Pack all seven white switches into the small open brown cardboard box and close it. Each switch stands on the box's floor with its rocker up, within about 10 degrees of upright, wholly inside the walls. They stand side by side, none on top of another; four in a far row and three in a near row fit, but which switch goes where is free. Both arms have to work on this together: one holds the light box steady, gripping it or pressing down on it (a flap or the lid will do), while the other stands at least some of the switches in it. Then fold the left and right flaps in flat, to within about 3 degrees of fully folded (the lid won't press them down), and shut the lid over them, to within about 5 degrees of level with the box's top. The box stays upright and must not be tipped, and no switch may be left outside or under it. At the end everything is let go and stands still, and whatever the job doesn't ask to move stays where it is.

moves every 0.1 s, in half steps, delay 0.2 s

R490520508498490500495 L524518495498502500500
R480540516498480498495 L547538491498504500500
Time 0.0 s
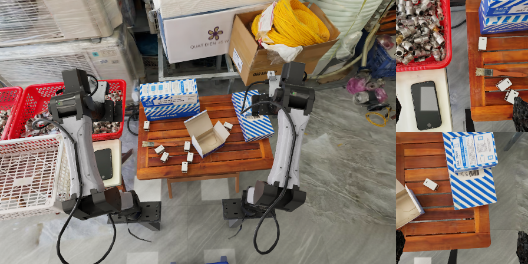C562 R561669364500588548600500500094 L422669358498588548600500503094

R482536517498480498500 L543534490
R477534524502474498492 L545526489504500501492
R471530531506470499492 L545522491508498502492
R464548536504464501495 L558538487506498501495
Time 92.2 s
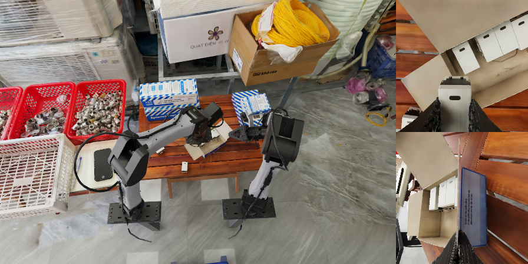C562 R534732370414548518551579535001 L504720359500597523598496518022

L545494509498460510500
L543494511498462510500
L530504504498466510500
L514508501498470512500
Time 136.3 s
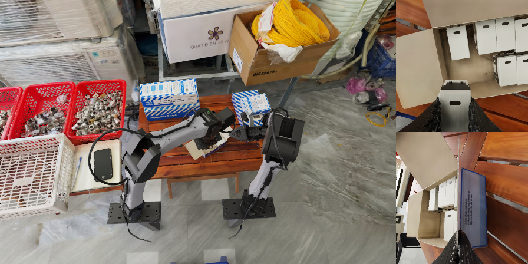C562 R535732370414548519552578535001 L509723356494598521589496545022

L497494505500486508500
L495498503500486508500
L497502505500488508500
L497502505501488506500
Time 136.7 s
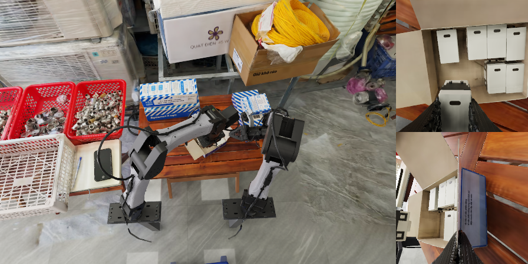C562 R535732370414548519552578535001 L511724358492598521586496551022

L499502506501488506500
L499500506501488506500
L499496504501490506500
L494494501501494506500
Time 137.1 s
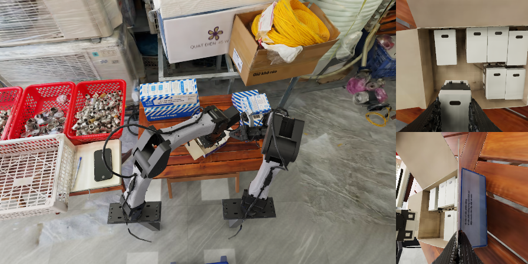C562 R535732370414548519552578535001 L512726359491598520584497554022

L492490498501496506500
L490488498501496506500
L490488498501496506500
L490488498501496506500
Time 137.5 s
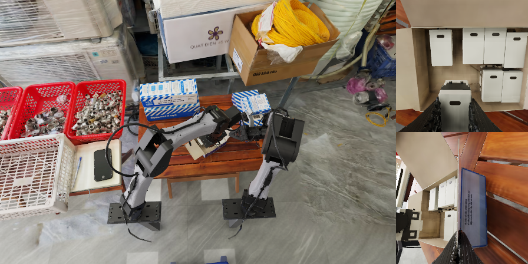C562 R535732370414548519552578535001 L513727359491598520583497555022

L492490498501498506500
L492496498
L495500497
L496502497
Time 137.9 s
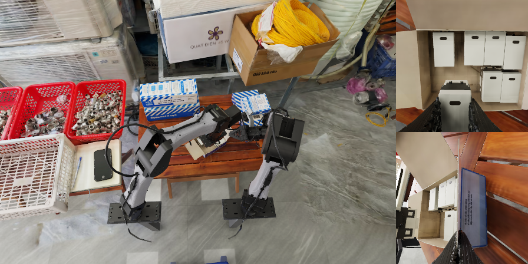C562 R535732370414548519552578535001 L512725359489597520582498557022

hold
hold
hold
hold
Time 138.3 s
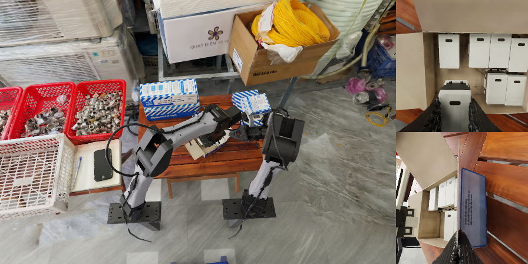C562 R535732370414548519552578535001 L511725359487597520582500557022

L505512497
L508524491
L507524493
L505522495
L504518499
L504516501
L504516501
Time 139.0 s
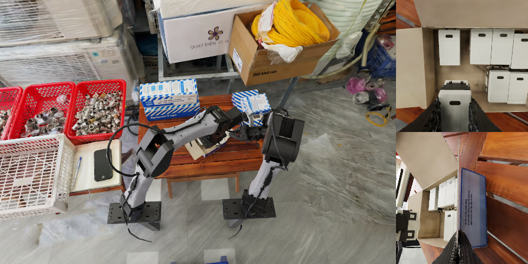C562 R535732370414548519552578535001 L511726358487597519582500557022

L504516501
L502524500
L504530501
L504536501
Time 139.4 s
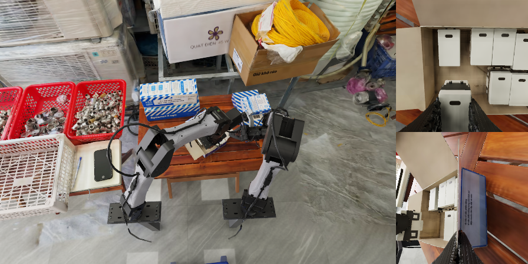C562 R535732370414548519552578535001 L511728358487597519582500557022

L505536503
L505526503
L505524503
L505520503
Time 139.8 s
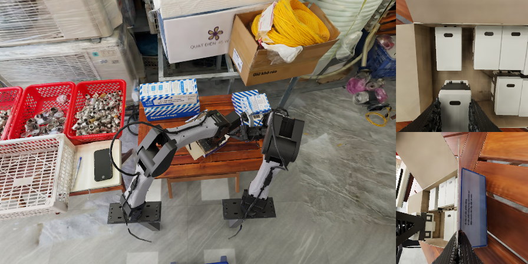C562 R535732370414548519552578535001 L511734358486597519582501557022

L505520503
L504518503
L504516501
L502518500
